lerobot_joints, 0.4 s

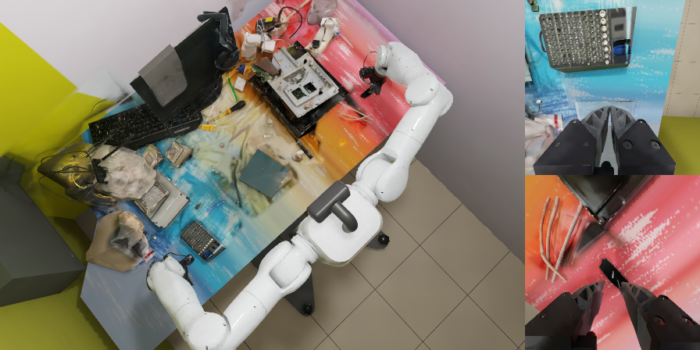R joints -133 22 79 -69 55 9 49, 286 -614 59, 0 0 -100, 70 -71 0, 29. L joints 83 27 -42 -105 -19 -3 -47, 230 506 89, 0 0 -100, -100 -4 0, 0. Camera 87 207 1494, 15 -13 -98, -66 -75 -1
{"right_j1.pos": -132.7, "right_j2.pos": 21.6, "right_j3.pos": 79.4, "right_j4.pos": -69.1, "right_j5.pos": 55.1, "right_j6.pos": 9.1, "right_j7.pos": 48.8, "right_grip.pos": 37, "left_j1.pos": 83.0, "left_j2.pos": 27.1, "left_j3.pos": -42.5, "left_j4.pos": -105.4, "left_j5.pos": -19.1, "left_j6.pos": -3.3, "left_j7.pos": -46.7, "left_grip.pos": 0}

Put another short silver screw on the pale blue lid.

{"right_j1.pos": -132.7, "right_j2.pos": 21.6, "right_j3.pos": 79.4, "right_j4.pos": -69.1, "right_j5.pos": 55.1, "right_j6.pos": 9.1, "right_j7.pos": 48.8, "right_grip.pos": 38, "left_j1.pos": 85.8, "left_j2.pos": 18.6, "left_j3.pos": -39.8, "left_j4.pos": -92.2, "left_j5.pos": -21.2, "left_j6.pos": -2.1, "left_j7.pos": -45.1, "left_grip.pos": 0}
